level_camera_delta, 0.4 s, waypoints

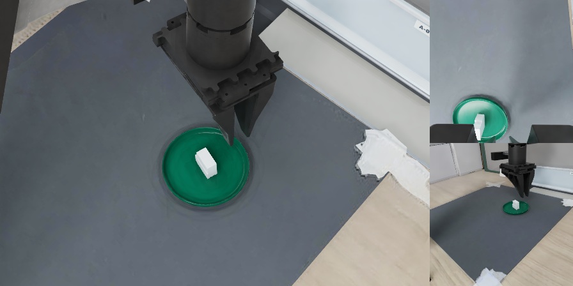R 22 618 331, -4 100 -4, 84 6 53, 17. Camera 661, 0 89 46, 100 0 0

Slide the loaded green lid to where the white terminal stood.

R505444505503500497557
